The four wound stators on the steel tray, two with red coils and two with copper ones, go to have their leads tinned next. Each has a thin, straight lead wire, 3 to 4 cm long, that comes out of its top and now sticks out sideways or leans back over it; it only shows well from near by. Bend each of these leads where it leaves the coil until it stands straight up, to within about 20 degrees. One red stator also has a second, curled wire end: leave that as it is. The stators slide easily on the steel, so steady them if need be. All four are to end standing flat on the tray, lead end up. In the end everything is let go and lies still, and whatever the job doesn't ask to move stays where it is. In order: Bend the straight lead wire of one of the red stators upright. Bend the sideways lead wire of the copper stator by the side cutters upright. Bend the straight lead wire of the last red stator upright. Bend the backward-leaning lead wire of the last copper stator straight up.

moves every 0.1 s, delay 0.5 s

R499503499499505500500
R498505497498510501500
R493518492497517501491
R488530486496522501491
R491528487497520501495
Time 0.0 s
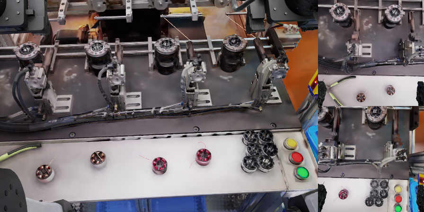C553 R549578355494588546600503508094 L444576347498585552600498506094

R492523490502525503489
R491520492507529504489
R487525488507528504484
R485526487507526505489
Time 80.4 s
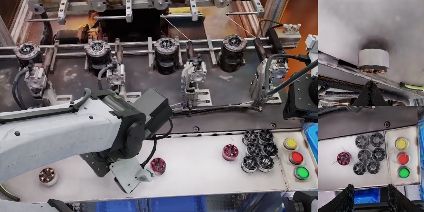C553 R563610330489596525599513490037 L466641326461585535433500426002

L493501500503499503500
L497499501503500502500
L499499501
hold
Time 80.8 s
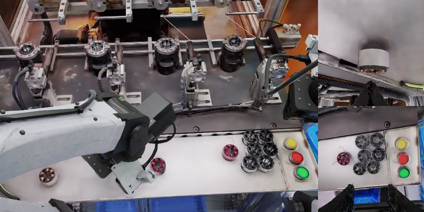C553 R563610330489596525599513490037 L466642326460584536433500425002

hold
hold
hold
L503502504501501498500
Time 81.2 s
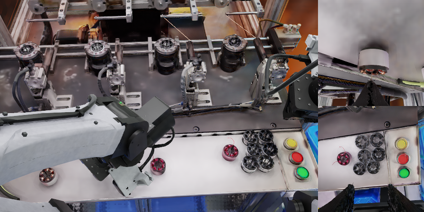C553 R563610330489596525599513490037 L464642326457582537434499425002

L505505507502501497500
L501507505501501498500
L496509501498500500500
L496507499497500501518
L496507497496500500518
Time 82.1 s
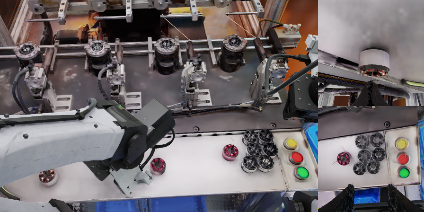C553 R563610330489596525599513490037 L464643328457581541434503425006

L496500494494500502516
L492495490493500504516
L493482486490501503512
L493471483486502502505
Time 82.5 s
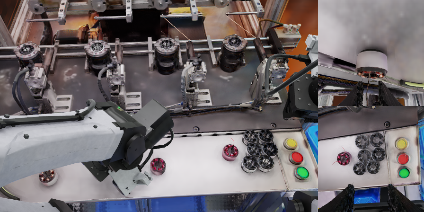C553 R563610330489596525599513490037 L464643327457581541434503425018

L499458485486502496505
L501452484485502492500
L502452489488501490500
L503453494492500488500
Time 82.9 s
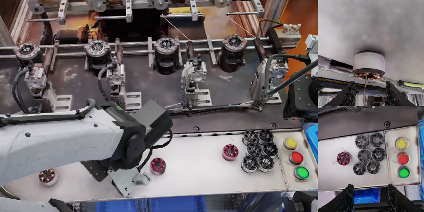C553 R563610330489596525599513490037 L462644326455581537434498425035

L501469494494500492500
L500483491494501496500
L499493489494502499500
L500494491495502500500
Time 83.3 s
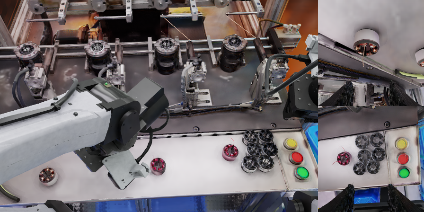C553 R563610330489596525599513490037 L464632326462587532434499425039

L500494494497501499500
L501493495
L501494497
L501495498
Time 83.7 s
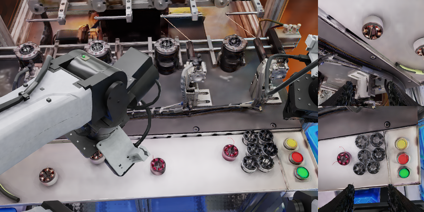C553 R563610330489596525599513490037 L464624326468590529434501425039

L500497499
hold
hold
hold
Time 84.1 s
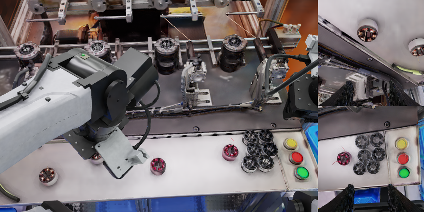C553 R563610330489596525599513490037 L464623324469591527434500425039

hold
hold
hold
hold
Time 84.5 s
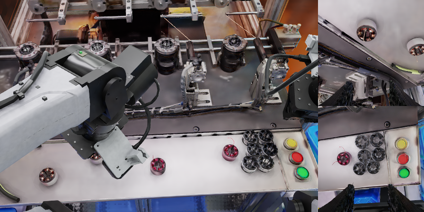C553 R563610330489596525599513490037 L464623324469591526434499425039

hold
hold
hold
hold
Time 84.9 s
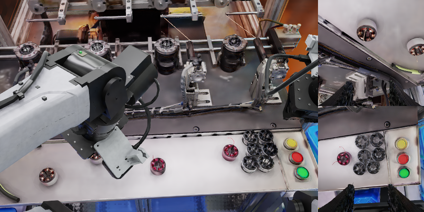C553 R563610330489596525599513490037 L464623324469591527434500425039

hold
hold
hold
hold
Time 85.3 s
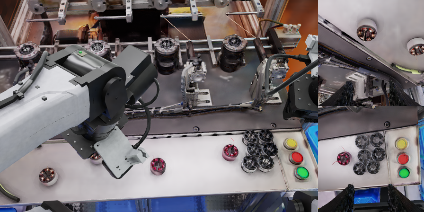C553 R563610330489596525599513490037 L464622324469591527434500425039

done
